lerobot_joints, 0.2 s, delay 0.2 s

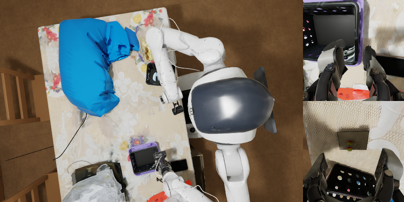R joints -16 -54 -21 -126 -40 -6 78, 186 -95 52, 0 1 -100, 96 27 0, 86. L joints 95 -7 -77 -124 53 -39 -34, 304 290 144, 21 -33 -92, -98 -10 -19, 28. Camera 304 -39 1348, 0 -4 -100, -99 15 0
{"right_j1.pos": -16.3, "right_j2.pos": -53.5, "right_j3.pos": -21.0, "right_j4.pos": -125.6, "right_j5.pos": -39.9, "right_j6.pos": -5.7, "right_j7.pos": 77.7, "right_grip.pos": 71, "left_j1.pos": 95.1, "left_j2.pos": -6.6, "left_j3.pos": -77.2, "left_j4.pos": -124.0, "left_j5.pos": 53.0, "left_j6.pos": -39.2, "left_j7.pos": -33.9, "left_grip.pos": 23}

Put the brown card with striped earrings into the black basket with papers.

{"right_j1.pos": -14.6, "right_j2.pos": -55.0, "right_j3.pos": -24.4, "right_j4.pos": -124.1, "right_j5.pos": -39.9, "right_j6.pos": -4.2, "right_j7.pos": 75.1, "right_grip.pos": 71, "left_j1.pos": 95.1, "left_j2.pos": -6.6, "left_j3.pos": -77.2, "left_j4.pos": -124.0, "left_j5.pos": 53.0, "left_j6.pos": -39.2, "left_j7.pos": -33.9, "left_grip.pos": 23}
